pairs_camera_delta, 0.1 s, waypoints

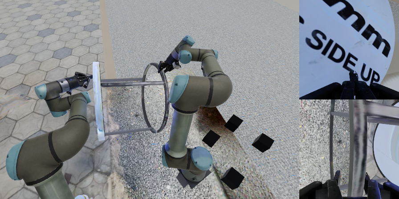R 90 -212 1150, -51 51 69, -83 -10 -55, 43. L -397 -153 1014, 57 -38 73, -65 -75 12, 1. Camera 1321, 0 -63 -77

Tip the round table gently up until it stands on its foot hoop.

R: position x=+31 y=+1 z=+13 rotation rx=-0.4 ry=-0.1 rz=+0.3 grip=-1 | L: position x=+36 y=-19 z=-10 rotation rx=+0.4 ry=+0.0 rz=+0.9 grip=-1
